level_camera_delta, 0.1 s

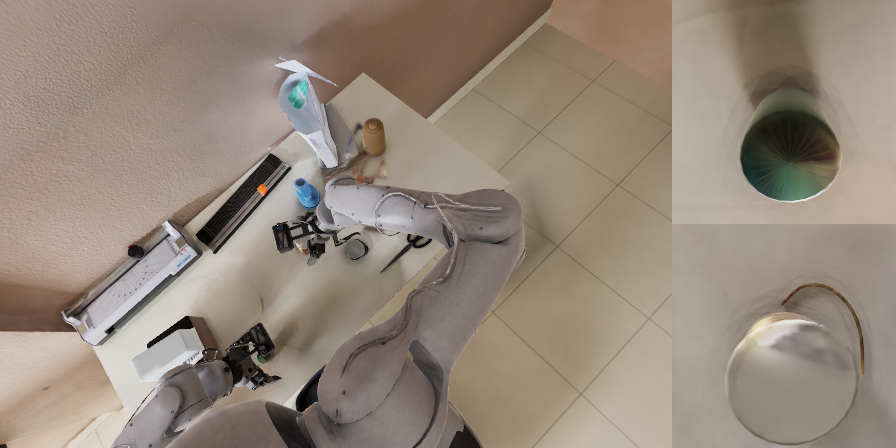R -223 862 242, -59 79 -18, -29 0 96, 119. L -317 881 -51, 35 90 26, 60 0 -80, 120. Camera 903, -14 94 32, 99 15 0

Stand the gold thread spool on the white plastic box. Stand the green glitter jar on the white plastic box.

R500501500500500500497 L501500500500500500496
